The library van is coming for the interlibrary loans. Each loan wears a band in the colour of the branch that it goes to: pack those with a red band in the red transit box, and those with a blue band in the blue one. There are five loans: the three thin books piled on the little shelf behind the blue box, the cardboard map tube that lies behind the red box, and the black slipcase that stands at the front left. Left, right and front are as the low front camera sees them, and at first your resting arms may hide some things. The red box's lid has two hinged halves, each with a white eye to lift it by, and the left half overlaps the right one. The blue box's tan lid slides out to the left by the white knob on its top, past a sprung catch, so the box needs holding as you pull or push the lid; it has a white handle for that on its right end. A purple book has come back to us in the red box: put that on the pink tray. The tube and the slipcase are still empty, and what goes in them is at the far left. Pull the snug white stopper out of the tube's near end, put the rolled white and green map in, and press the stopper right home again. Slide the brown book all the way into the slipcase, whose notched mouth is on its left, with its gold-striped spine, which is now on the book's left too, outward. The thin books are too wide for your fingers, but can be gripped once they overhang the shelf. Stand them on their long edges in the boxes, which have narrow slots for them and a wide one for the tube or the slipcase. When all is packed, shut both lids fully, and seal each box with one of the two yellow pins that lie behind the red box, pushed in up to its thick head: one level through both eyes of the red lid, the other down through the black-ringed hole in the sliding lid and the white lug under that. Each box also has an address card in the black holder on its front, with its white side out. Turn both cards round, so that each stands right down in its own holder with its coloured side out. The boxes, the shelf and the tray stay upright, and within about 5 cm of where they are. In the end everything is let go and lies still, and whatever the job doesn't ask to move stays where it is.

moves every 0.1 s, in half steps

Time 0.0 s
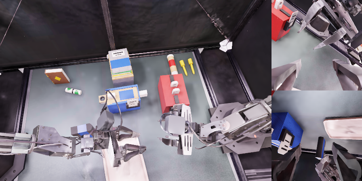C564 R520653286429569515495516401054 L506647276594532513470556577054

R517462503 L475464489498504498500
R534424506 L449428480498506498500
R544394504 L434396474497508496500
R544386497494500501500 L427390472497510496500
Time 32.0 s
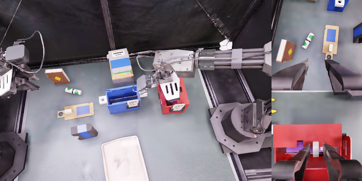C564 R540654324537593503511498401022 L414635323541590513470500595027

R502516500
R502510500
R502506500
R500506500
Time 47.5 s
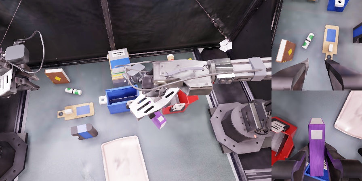C564 R514636294502600499422501437024 L414635323541590513470500595027

R446494431501470504490
R445494429501470504490
R447494427501470504490
R449494427499470504490
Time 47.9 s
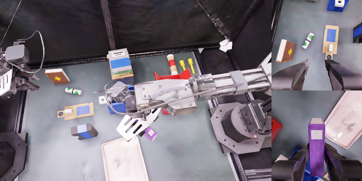C564 R505637282502600499435501424024 L414635323541590513470500595027

R447496427499470504490
R447498427499470504490
R449496427499470504490
R451508430499472506490
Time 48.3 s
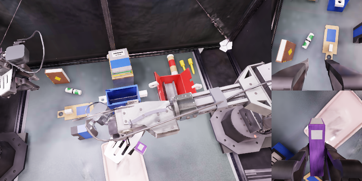C564 R498640273503600499447501415024 L414635323541590513470500595027

R454520432499474506490
R455526436499474506490
R466540452499480506490
R477550466497488507490
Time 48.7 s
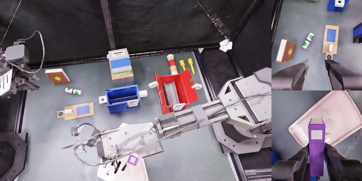C564 R491649263502600500461501408024 L414635323541590513470500595027

R483558475499492506490
R490560482499496504490
R497552484
R500542488
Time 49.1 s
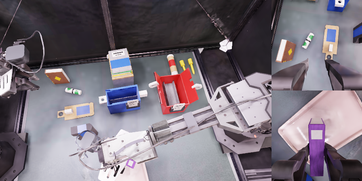C564 R489660262502600500462500408024 L414635323541590513470500595027

R500530488
R500522490
R500514490
R498510488
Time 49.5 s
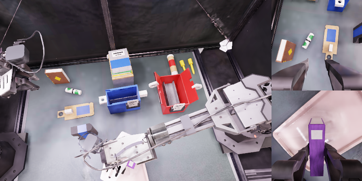C564 R489667262502600500462500407024 L414635323541590513470500595027

R498506488
R500504490
R498504490
R500504490
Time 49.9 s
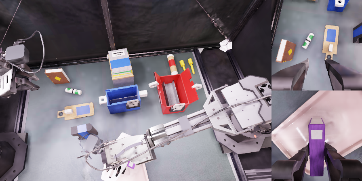C564 R489671261502600500462500407024 L414635323541590513470500595027

R498500490
R498494490
R498492490
R498492490
R500492490
R500492490
R500492490
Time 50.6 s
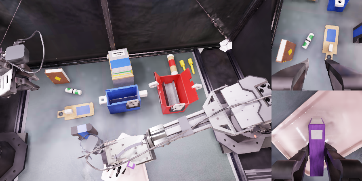C564 R489671261501600500462500407024 L414635323541590513470500595027

R500492490
R498494492
R500494492
R501494494
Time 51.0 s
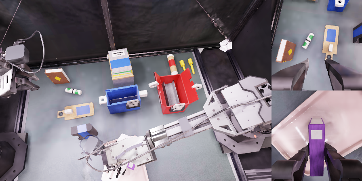C564 R489671261500600500463500407024 L414635323541590513470500595027

R500494498
R500494500
R498494502
R497494507
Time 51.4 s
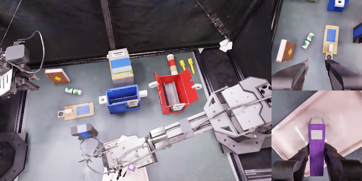C564 R489671259501600499464500407024 L414635323541590513470500595027

R497494507
R497494507
R495494507
R495498507
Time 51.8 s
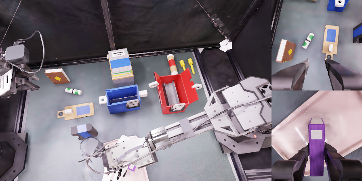C564 R489671259501600499464500407024 L414635323541590513470500595027

R497500505
R496498503
hold
hold
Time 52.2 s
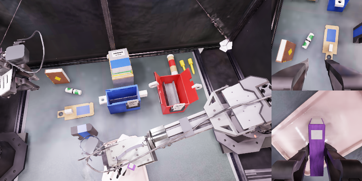C564 R489671260501600499463500407024 L414635323541590513470500595027

hold
hold
R498498498500498500524
R500498500500498500524
R500500500500500500516
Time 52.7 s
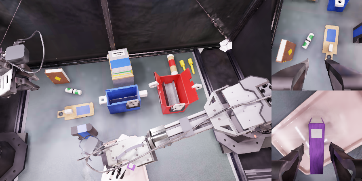C564 R489670260500600499463499407045 L414635323541590513470500595027

hold
R502504500
R502504500
hold
R502456500
R502408500
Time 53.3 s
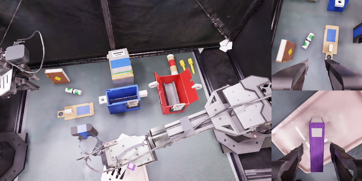C564 R489666260501600499463500407046 L414635323541590513470500595027

R502374502500498500500
R505366503
R521378524500484502500
R538390546499474504500
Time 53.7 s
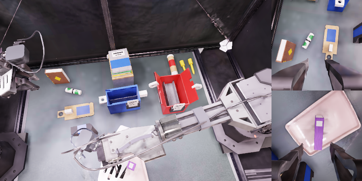C564 R491644262500600499469499405046 L414635323541590513470500595027

R545424562499470504500
R551460569500470502500
R548488558502472498500
R548496556500472500500
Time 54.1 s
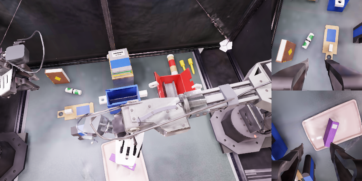C564 R499635273497600499488498401046 L414635323541590513470500595027

R551500559500470500500
R545500554500474500500
R546502556500474500500
R550502557500470500500
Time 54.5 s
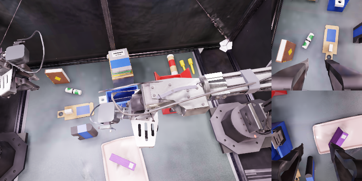C564 R507632284495600498507499400046 L414635323541590513470500595027

R545504550500472500500
R543506555500472498500
R546508558500470498500
R543508553498474498500
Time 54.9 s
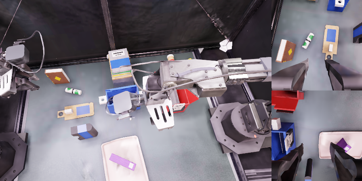C564 R515631295493600498526500403046 L414635323541590513470500595027

R540508557498474498500
R543510561499470496500
R538512556499474496500
R536512560499474496500
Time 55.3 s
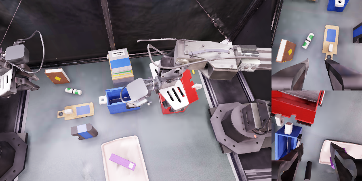C564 R521630305491600497541501409046 L414635323541590513470500595027

R535514562497470496500
R532514561497474495500
R531516563497474495500
R531516565497472495500
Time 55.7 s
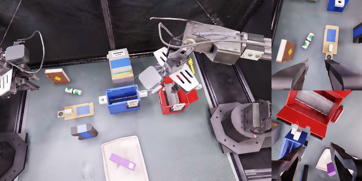C564 R526629317491600497558503418046 L414635323541590513470500595027

R529516562497474495500
R527518566496474493500
R526520568496472493500
R519518566496472493500
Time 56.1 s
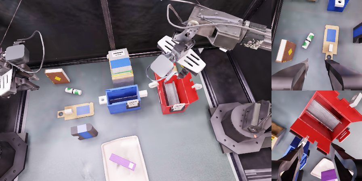C564 R532629331493600497574503432046 L414635323541590513470500595027

R516518570497474495500
R517520574495472495500
R516520572495472495500
R517520574495474495500
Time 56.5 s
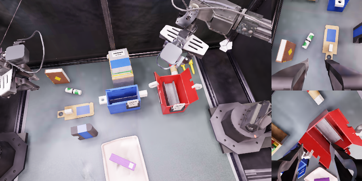C564 R536630345494600497585503447046 L414635323541590513470500595027

R517518574495472495500
R515518575495472495500
R517522576495472495500
R517524576497472495500
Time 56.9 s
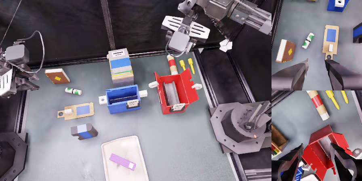C564 R539630358495600497593503465046 L414635323541590513470500595027

R516524572497474495500
R516534568495472495500
R516546568495468495500
R513546556495474495500
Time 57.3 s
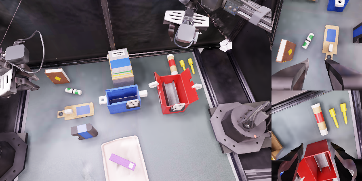C564 R542634371498600497599502483046 L414635323541590513470500595027

R509562545495476497500
R503578534495472497500
R502588528493472497500
R503596516493476495500
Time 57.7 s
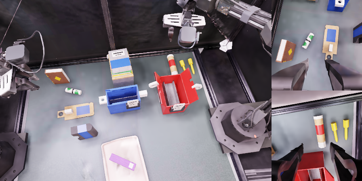C564 R543643378498600498600502500046 L414635323541590513470500595027

R504604507493480495500
R502602502493480495500
R503582495493486495500
R505572493493492495500
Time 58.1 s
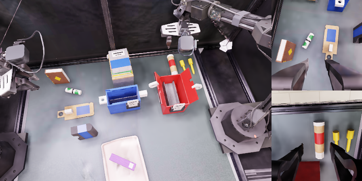C564 R542655380498600498599502510046 L414635323541590513470500595027

R505570493493496495500
R504566491491496496500
R506560491491498496500
R506552491491498496500
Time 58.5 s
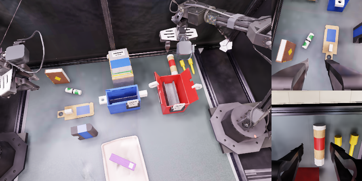C564 R542662380499600498599501512046 L414635323541590513470500595027

R506546489493498495500
R508544488493500495500
R506542489493500497500
R508542488491500498500
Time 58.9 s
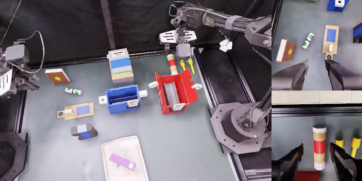C564 R542665380499600498599502513046 L414635323541590513470500595027

R506542489491498496500
R508538488491500496500
R507530486493500495500
R507526486493500495500
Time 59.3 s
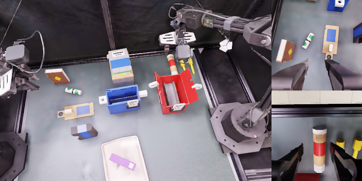C564 R542667381499600498599502513046 L414635323541590513470500595027

R506524487493500495500
R506524489493500495500
R506524489493500495500
R506518489493500497500
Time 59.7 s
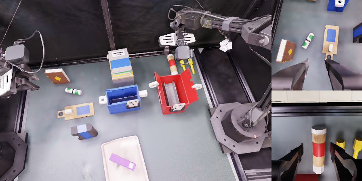C564 R542669380500600497599501513046 L414635323541590513470500595027

R505510493
R501506496
R502504498
hold
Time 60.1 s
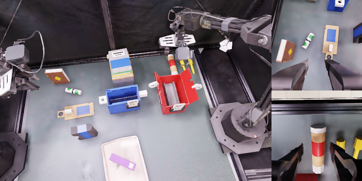C564 R543670379500600495599500513046 L414635323541590513470500595027

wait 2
R500516500
R500528498
R500532500
R500520500
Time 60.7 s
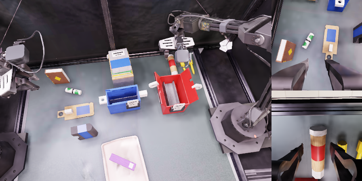C564 R543674379500600495599500513046 L414635323541590513470500595027

R500516502
R500516500
R500518500
R502518500
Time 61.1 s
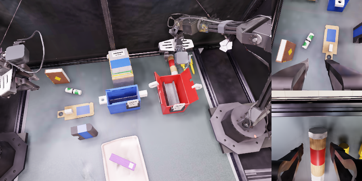C564 R543678379500600495599500513046 L414635323541590513470500595027

R502518500
R500518500
R500512502
R500506502
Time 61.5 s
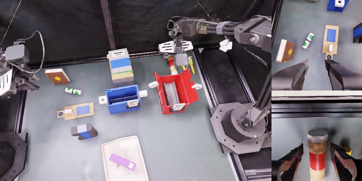C564 R543680379500600495599500513046 L414635323541590513470500595027

hold
hold
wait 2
R500500500500502500473
R500500500500502500473
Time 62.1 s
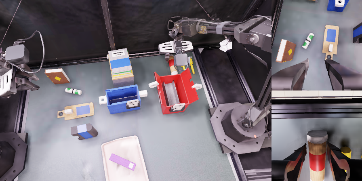C564 R543680379500600495599500513032 L414635323541590513470500595027

R498500498500500500484
R500500500500500500491
R500500500500502500491
R500500500500502500491
R500470500
R500440498
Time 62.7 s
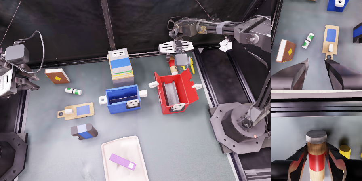C564 R544679378501600493599500513029 L414635323541590513470500595027

R496412503
R494428509
R491430504504508501490
R487420496502514502490
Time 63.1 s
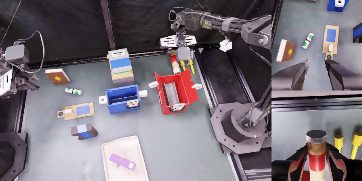C564 R544671378502600492599499511029 L414635323541590513470500595027

R482404491503516504490
R476402484503520504490
R473402479503524504490
R473404475503524504490
